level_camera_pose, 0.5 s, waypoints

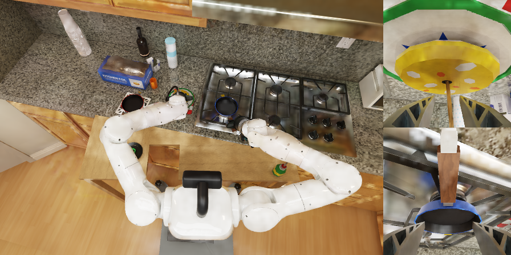R 223 991 581, -12 75 65, -98 0 -19, 50. L -77 1018 766, -3 67 75, -100 1 -4, 25. Camera 1102, -1 88 47, 100 1 0
R556748395488575565402500481050 L481755441497567575400501496025

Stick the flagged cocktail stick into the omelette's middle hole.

L481742428497566575400501496026
